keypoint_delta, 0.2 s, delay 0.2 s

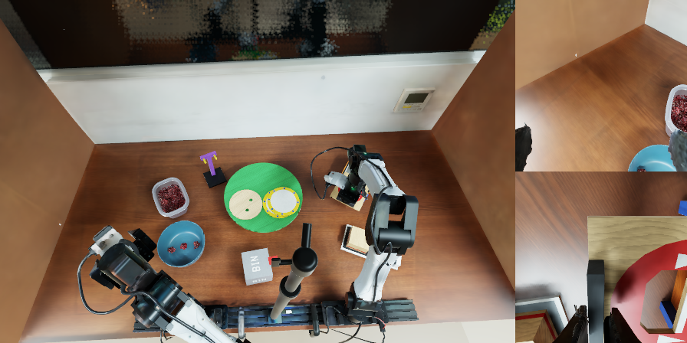R 314 925 486, 0 100 1, 54 -1 84, 9. L -363 673 222, -70 45 55, 62 -1 79, 90. Camera 1012, -1 83 55, 100 2 0

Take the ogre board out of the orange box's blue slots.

R500501501475500464518501531 L500500500500500500500500500
